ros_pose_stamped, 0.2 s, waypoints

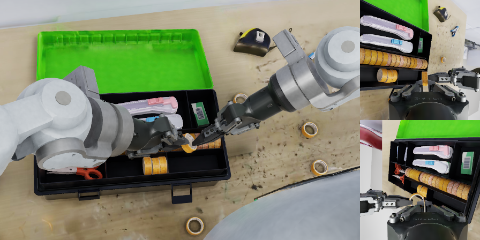R 291 -37 167, -5 70 -71, 5 -71 -70, 3. L 289 -5 186, 4 -70 -71, 4 -71 70, 13. Camera 26 194 932, 37 -25 -90, -26 -95 16
right_pose: {position: {x: 0.2911, y: -0.0366, z: 0.1671}, orientation: {x: -0.924, y: -0.032, z: 0.013, w: 0.381}}
right_gripper: {position: 0.0033}
left_pose: {position: {x: 0.2888, y: -0.0050, z: 0.1860}, orientation: {x: 0.924, y: 0.028, z: 0.012, w: 0.381}}
left_gripper: {position: 0.0125}

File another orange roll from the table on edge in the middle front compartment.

right_gripper: {position: 0.0000}
left_pose: {position: {x: 0.2887, y: -0.0050, z: 0.1859}, orientation: {x: 0.924, y: 0.029, z: 0.011, w: 0.381}}
left_gripper: {position: 0.0036}
